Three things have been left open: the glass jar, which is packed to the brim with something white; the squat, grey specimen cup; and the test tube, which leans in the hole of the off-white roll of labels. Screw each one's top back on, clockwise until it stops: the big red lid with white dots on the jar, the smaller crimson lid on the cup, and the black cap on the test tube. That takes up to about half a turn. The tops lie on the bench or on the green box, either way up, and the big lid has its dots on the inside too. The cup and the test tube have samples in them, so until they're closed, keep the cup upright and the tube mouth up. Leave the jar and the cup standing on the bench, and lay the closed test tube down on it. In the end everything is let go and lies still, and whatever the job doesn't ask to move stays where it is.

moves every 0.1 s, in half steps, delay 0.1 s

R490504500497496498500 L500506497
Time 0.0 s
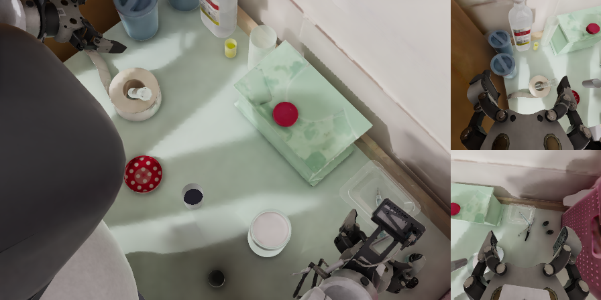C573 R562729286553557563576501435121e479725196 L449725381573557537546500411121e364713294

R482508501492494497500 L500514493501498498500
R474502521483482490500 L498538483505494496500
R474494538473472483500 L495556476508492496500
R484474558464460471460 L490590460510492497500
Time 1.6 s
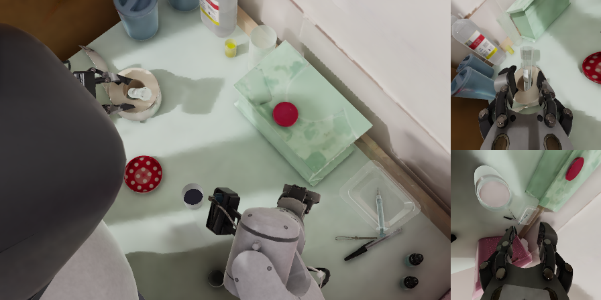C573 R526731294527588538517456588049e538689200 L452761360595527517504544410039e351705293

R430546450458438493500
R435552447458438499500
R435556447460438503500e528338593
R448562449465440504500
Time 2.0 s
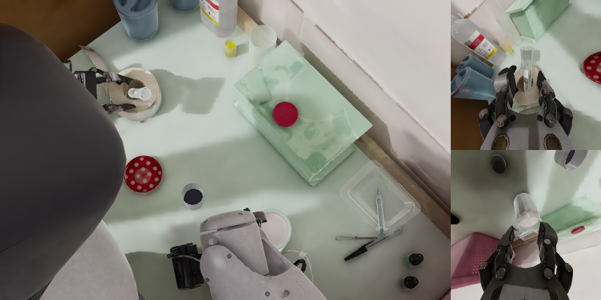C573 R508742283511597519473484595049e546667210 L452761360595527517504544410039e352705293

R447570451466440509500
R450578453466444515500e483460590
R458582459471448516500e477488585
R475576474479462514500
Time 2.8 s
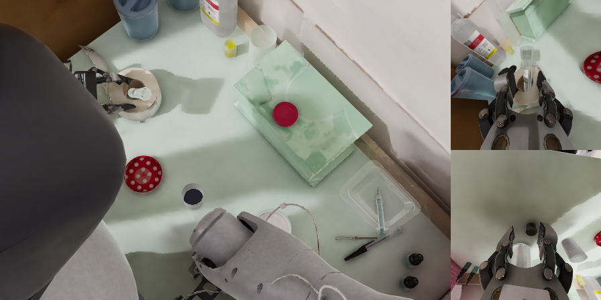C573 R493769271489599489425500566049e542652239 L452761360595527517504544410039e352705293

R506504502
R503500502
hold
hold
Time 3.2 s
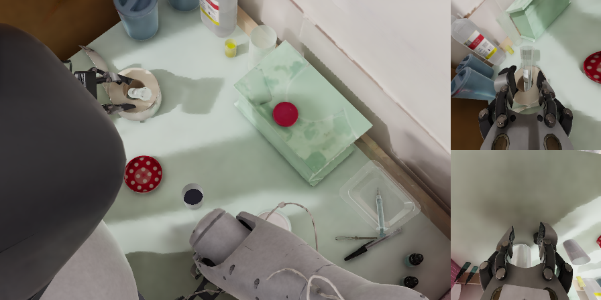C573 R494770271491599488425501566049e540651242 L452761360595527517504544410039e352705293

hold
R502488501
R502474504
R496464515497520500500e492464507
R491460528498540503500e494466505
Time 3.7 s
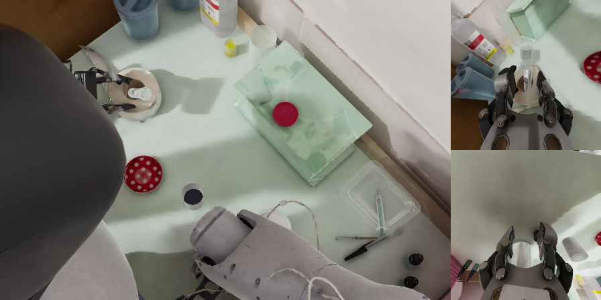C573 R494767271490599488427501568049e540649241 L452761360595527517504544410039e352705293

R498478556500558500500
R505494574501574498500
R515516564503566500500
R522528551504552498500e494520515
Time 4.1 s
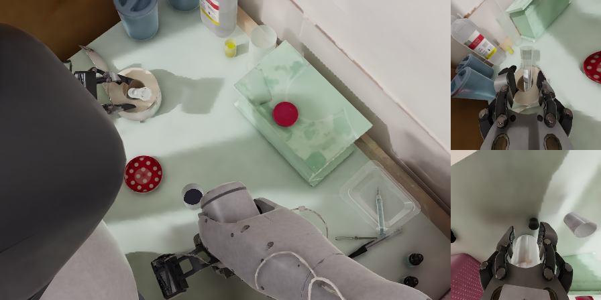C573 R494763281485599493464501593049e540648242 L452761360595527517504544410039e352705293

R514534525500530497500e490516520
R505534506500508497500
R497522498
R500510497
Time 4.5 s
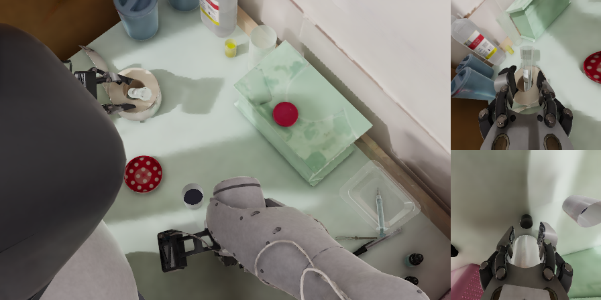C573 R496769286485599497482501598049e539652244 L452761360595527517504544410039e352705293

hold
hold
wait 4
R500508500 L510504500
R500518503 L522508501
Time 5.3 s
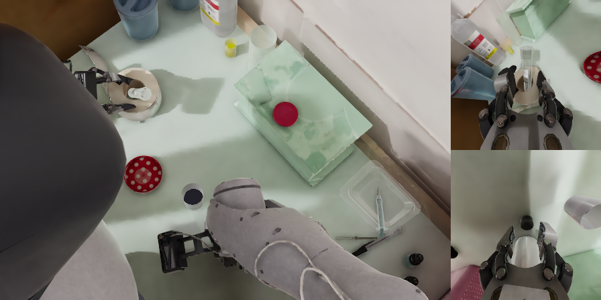C573 R496770286485599497482501598049e539653245 L453761360595527517503544411039e352705293

R499526502 L530510503
R500532500 L534510505
R498522499 L522506504500500500461
R498510499 L509502502500500500461
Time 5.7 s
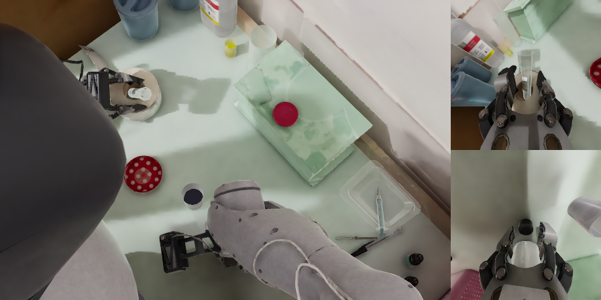C573 R496775286485599497482501598049e538656246 L458763361595527517503545411032e355708295

R498502499500500500460 L502502501497498500475
R500500500500500500460 L500500500497498500481
R500500500500500500464 L501500498500500500481
R500500500500500500469e497492508 L501500498500500500481
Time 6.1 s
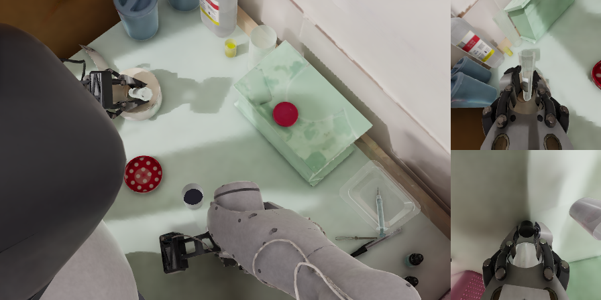C573 R496776286485599497482501598031e538657246 L459763361595527517504544410020e356708295

R500500500500500500469e497492508
R502498501500500500469
hold
hold
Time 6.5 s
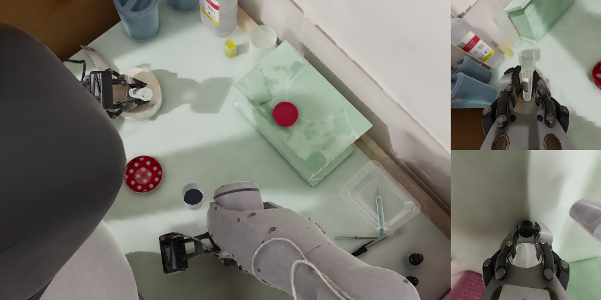C573 R496776286485599497482501598031e538656247 L459763361595527518504544410020e355708295

R502486501 L504492495
R502474501 L506482492
R502458504504484485490 L512466487
R503448510507468470490 L516456485
R494434525513446465490 L522438477500500497490
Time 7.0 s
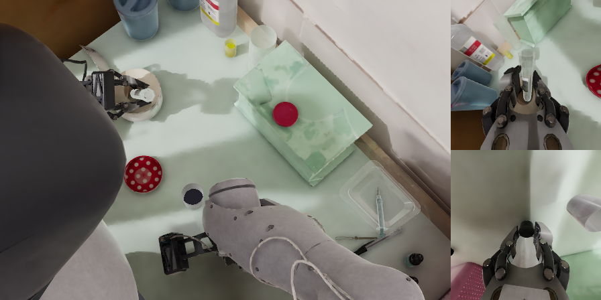C573 R497770287493600497476501597031e537651248 L461759359594528517503544410020e355707293

R497426535519430462490 L527428470499500494490
R498422543521422468490 L542434457494498485490
R495424544518416476490 L556446442485498476490
R498424546512414487490e462402497 L567470427476500482490
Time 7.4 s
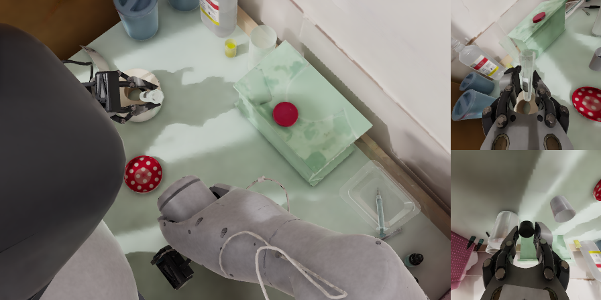C573 R497755295514598514431500572031e530637253 L468746351596522517507540408020e356707287

R498426546506412495490e457394488 L570488423472504491490
R510428547496412495490 L574502421471508496490
R509430544487414498490 L573512425471512499490
R513434552476416495490 L571524428472516491490
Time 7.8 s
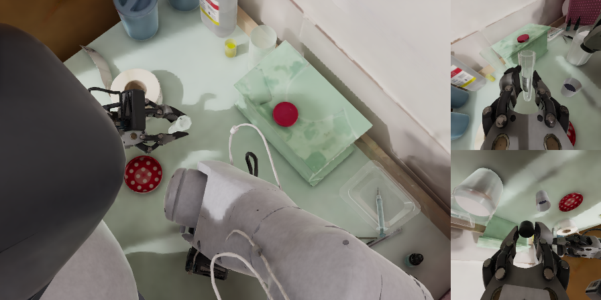C573 R495741305502598521401499514031e522619252 L482745335598520509505520402020e362709281

R515440554469416492490 L569530431476516482490
R510458550466426485490 L557530440481516476490
R505474544466436479490 L547522450484514471490
R494506528474456485490e480550550 L535518466491508478490
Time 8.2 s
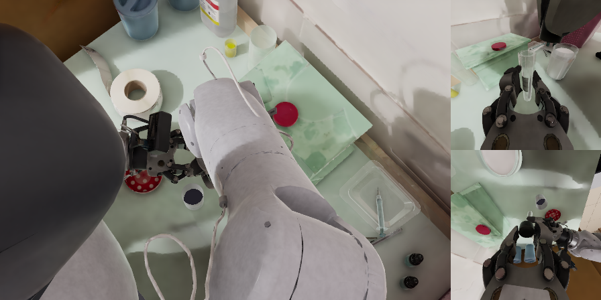C573 R497730314502600497410500457031e511614258 L495750321600505495494503400020e370714284

R494530518486476489490e507556535 L526514475495506486490
R490528503493490500490 L519504484497504490490
R493514500 L512504491
R498504499 L507502498
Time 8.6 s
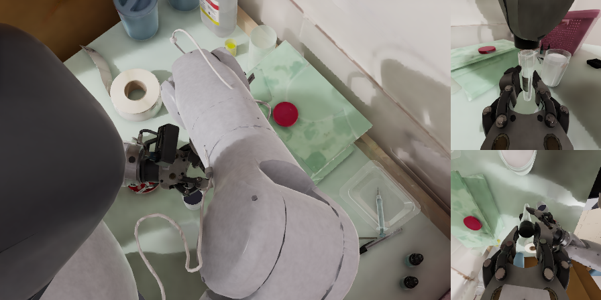C573 R496734317509599488418501443031e509622265 L499752315599495491490499400020e375717288

Re511510498
Re511510498
R497502498
hold
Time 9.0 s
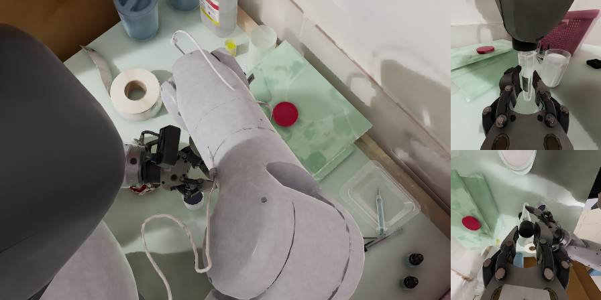C573 R496734317509599488418501443031e510623265 L500752315599495490490499400020e376717288

hold
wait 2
R504502498
R508504496
R511512496
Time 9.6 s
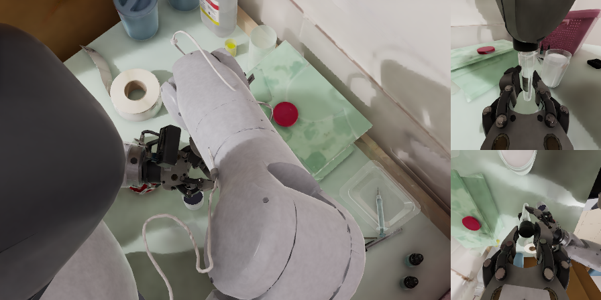C573 R496734317509599488418501443031e510623265 L500752315599495491491500400020e376717288

R511518496e525526496
R505522496e528532499
R498526499
R503524500 L499496502
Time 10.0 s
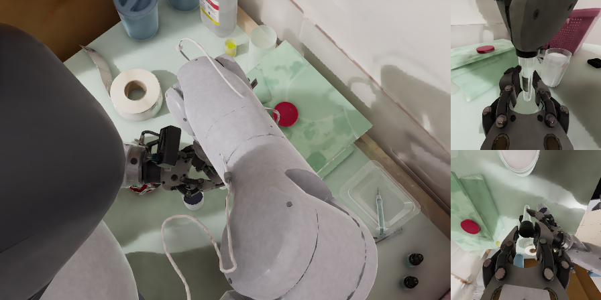C573 R497738317509599488418501442031e514627264 L500753315599495490490500400020e376717288

R503522500
R501514498498508499490e516524499
R502510497498514499490e520524497
R502506497500542500490 L500496500
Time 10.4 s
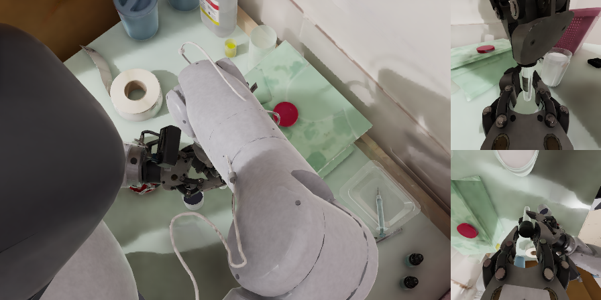C573 R497741317509599488416501445031e515630265 L500753315599496491491500400020e376717288

R502504497500566500490 L500494500
R502504497500584500490 L500494500
R502504497499598502490 L500498500
R502506497499600502490e541536478
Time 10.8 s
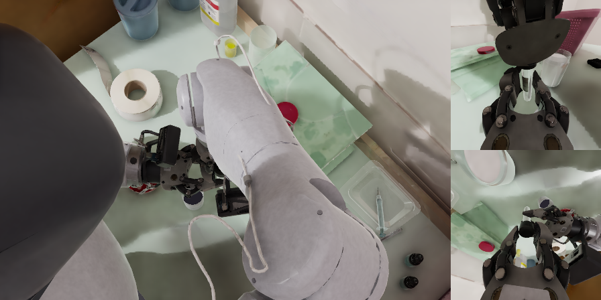C573 R497741316502599485400501495031e519634263 L500752315599495491491500400020e376717288

R502506497500600500490e545540473
R502506497499602502490
R502506497499602502490
R502508497500592500490
